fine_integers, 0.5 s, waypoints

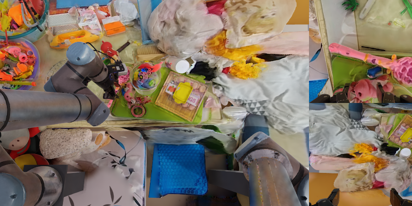R 376 -478 634, 49 -2 -87, -1 100 -2, 87. L 401 177 153, -2 -20 -98, 99 -11 0, 49. Camera 80 4 958, 31 0 -95, 0 -100 0
37558,-47808,63356,-239,26244,-279,8691,40144,17729,15255,22277,20040,-2338,4910

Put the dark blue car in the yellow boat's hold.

37558,-47808,63359,-239,26244,-279,8697,39991,17051,12518,22283,20018,-2331,6117
